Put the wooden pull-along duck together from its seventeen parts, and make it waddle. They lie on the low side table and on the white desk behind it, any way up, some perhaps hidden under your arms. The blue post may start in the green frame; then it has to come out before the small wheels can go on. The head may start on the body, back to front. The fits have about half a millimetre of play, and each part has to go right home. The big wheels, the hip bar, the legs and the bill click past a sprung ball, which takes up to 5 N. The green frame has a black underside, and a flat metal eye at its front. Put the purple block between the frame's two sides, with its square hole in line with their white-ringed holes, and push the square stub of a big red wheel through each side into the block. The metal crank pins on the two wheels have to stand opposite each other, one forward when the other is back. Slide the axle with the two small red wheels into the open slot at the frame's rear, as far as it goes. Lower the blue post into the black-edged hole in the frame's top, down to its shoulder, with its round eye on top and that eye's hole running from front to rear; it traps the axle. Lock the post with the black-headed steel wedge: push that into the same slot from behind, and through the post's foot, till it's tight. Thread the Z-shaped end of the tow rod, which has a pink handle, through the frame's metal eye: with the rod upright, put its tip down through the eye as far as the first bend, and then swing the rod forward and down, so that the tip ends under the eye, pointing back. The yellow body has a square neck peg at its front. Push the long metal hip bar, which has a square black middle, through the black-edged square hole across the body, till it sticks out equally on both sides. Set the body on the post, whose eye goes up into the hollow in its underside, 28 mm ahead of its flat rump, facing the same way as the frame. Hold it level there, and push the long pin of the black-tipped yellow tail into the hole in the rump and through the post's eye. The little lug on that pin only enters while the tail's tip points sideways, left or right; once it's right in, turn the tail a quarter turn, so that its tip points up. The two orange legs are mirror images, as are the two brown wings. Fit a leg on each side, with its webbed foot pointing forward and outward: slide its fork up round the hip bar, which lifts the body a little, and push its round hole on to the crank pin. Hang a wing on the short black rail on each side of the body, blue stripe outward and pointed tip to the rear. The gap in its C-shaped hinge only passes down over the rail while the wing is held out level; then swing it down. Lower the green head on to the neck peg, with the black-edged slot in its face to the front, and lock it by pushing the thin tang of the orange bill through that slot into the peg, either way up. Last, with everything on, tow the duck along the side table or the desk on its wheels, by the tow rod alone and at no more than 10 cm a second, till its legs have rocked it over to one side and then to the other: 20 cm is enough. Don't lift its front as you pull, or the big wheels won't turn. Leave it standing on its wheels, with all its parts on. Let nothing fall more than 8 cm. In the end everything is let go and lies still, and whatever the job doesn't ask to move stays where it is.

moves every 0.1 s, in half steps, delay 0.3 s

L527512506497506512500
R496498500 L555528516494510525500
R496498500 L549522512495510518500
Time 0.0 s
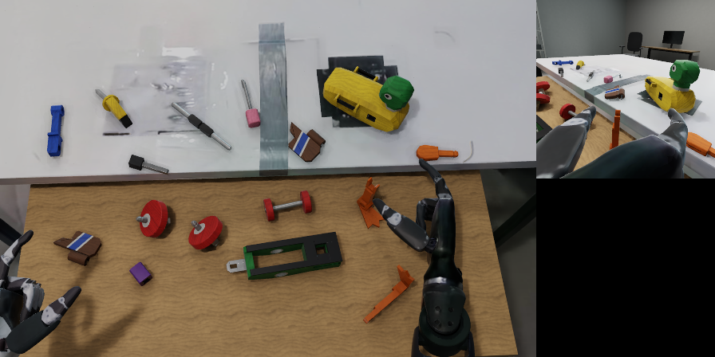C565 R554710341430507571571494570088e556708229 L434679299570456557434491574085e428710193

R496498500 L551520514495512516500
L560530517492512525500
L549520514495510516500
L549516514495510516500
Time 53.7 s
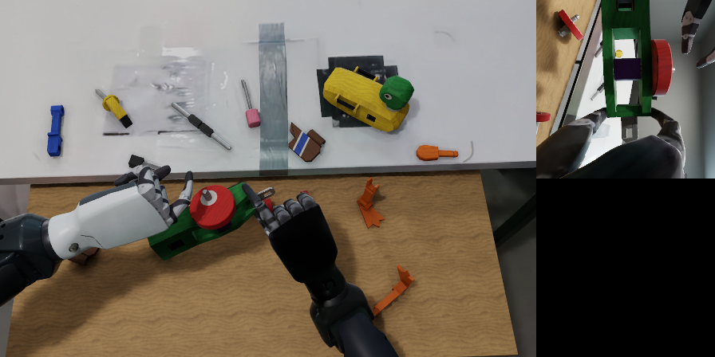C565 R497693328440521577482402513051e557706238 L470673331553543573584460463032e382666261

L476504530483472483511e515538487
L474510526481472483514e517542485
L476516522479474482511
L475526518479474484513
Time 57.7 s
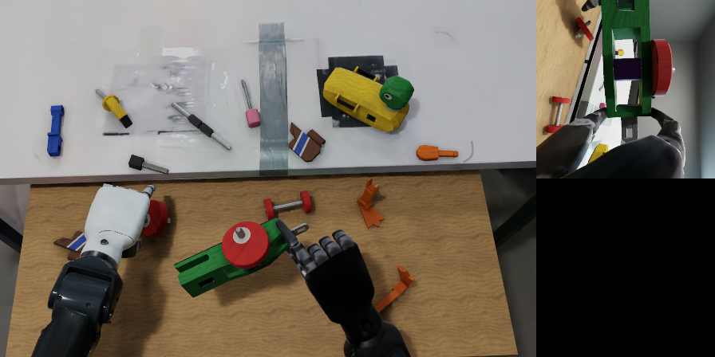C565 R509692314440520577483402511051e569707224 L450725333525592529523465591080e421709240

R500506498
R500504498
hold
hold
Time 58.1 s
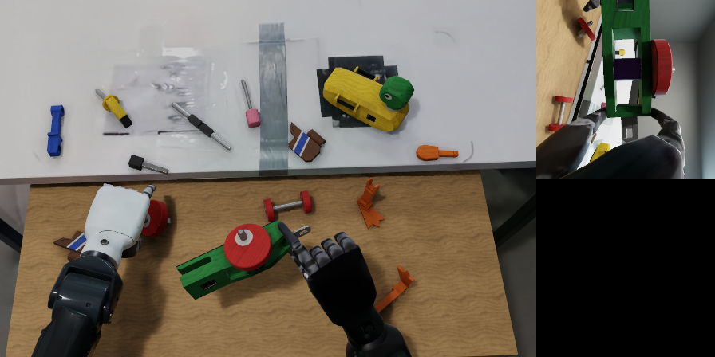C565 R509693314440520577483402512051e570707223 L450725333525592529523465591080e421709240

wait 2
L502510504
L504518506
L506522506
L506518506
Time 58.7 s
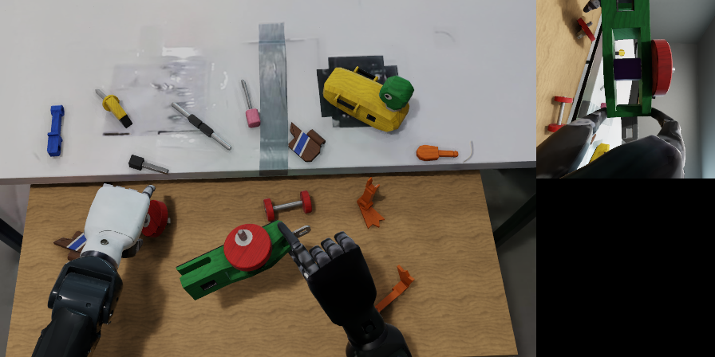C565 R509692314440520577483402512051e570707223 L450725333524592529523465591080e421709240

L506516504
L506510504
L508508505
L509510507504502500500
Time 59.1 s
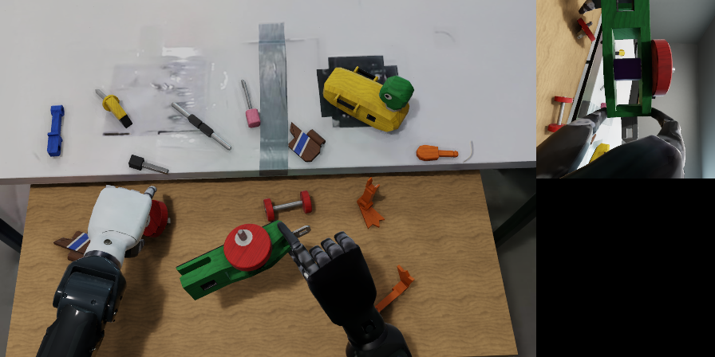C565 R509692314440520577483402512051e570707223 L450729335524592529522465591080e422709239

L509508507
L504504504
hold
L504498502500500500460
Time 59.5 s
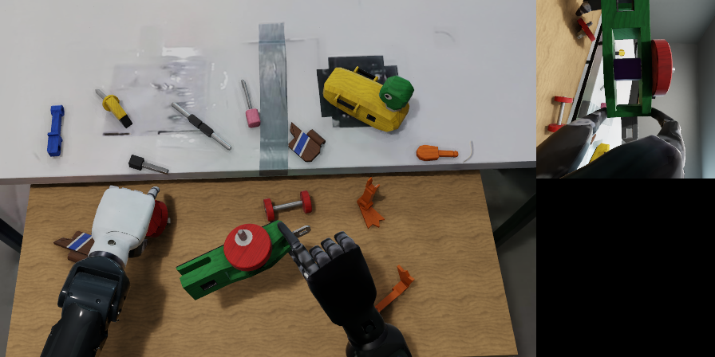C565 R509692314440520577483402512051e570707223 L451731335524592530522464591080e423710239

L504498502500500500460
L504498502500500498460
L502498502500500498460
L500498502500500500460
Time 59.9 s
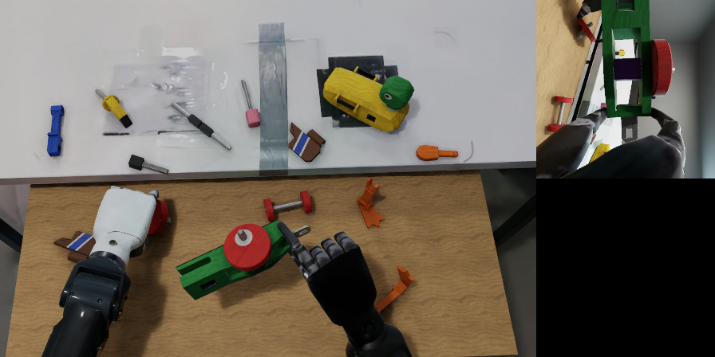C565 R509692314440520577483402512051e570707223 L451731336524592530523464591064e424710239

L500500500500500500460
hold
hold
hold
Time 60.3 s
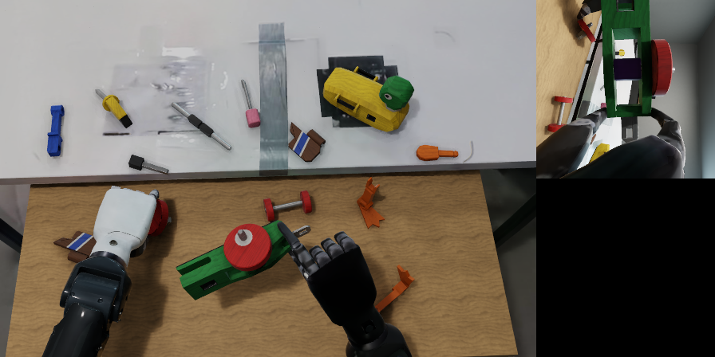C565 R509692314440520577483402512051e570707223 L451731336524592530523464591063e424710239

hold
R503504512489496511490
R506508524478492522490
R510512529474492526490
R508510529476494524490
R506508530476494524490e510492529
R506508530476492526490e517490533
R502510528478490522490
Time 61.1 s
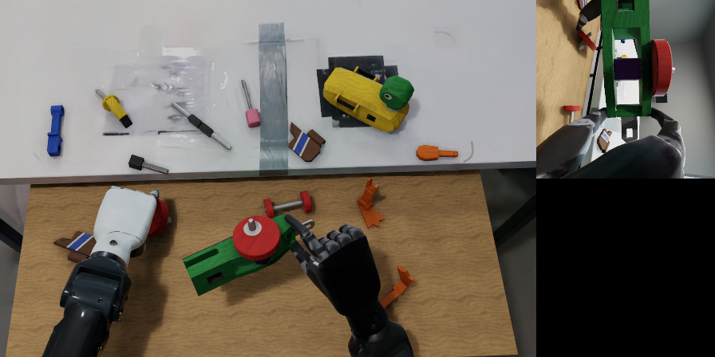C565 R511695317433522571496404526051e570706225 L451731336524592530523464591063e424710239

R504512530478490522490
R506510528476490524490
R508508529476492524490e514490529
R504502520487496513490e518488527 L500476500500500498490
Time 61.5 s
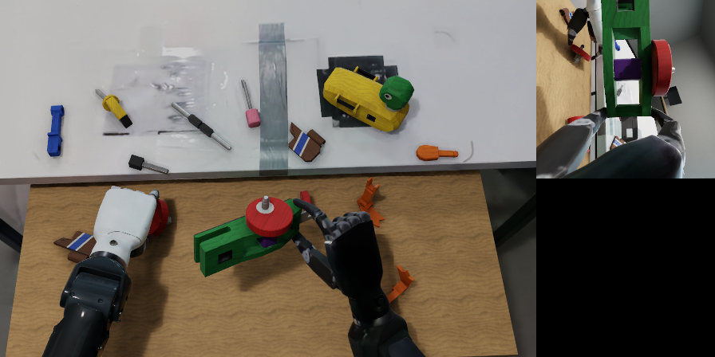C565 R513696322426521564512410543051e571705229 L451731336524592530523464591063e424710239

R497500508 L498452498498502496490
L506454496495504484490
R502502504 L512460499494508474490
R504502504e517490513 L513476493490508471490
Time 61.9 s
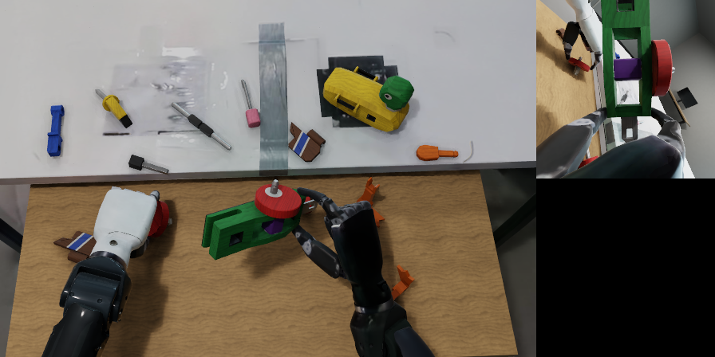C565 R513698326420518557521419555051e572704233 L452731334526593528523467592063e423709240

R502500502e519490517 L513482493488508471490
L513484493488508469490
L515484493488506469490
L513486491486504469490
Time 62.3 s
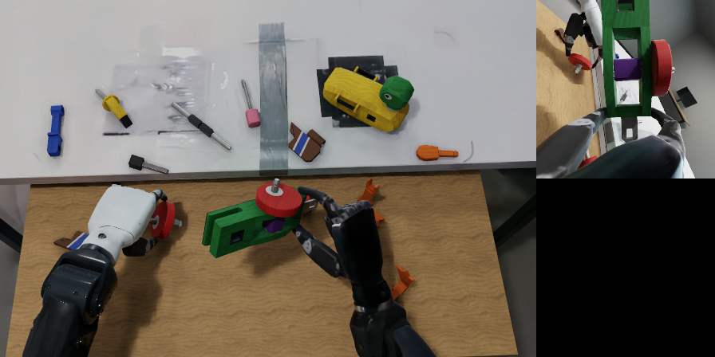C565 R514698326420518558521419555051e574703234 L456726332544588518522469593063e422708241

L519486490485506467490
Re515490513 L519486490485506467490
Re517490515 L519486492484504469490
L519486492484502469490
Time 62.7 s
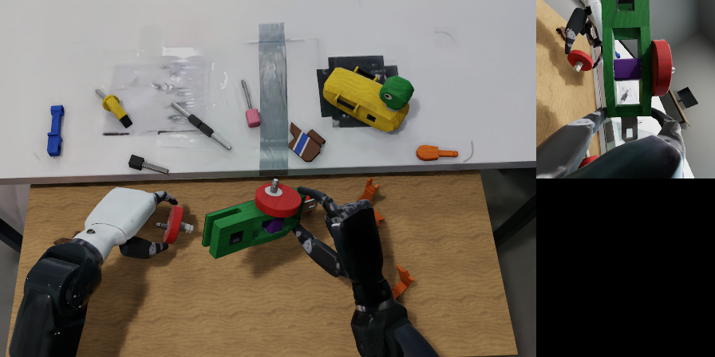C565 R514698327420519557520419555051e575703235 L461723329565576507520474595063e421708242

L521486492483502467490
L519490492484500469490
L515492493486500475490
L516490495488500479490
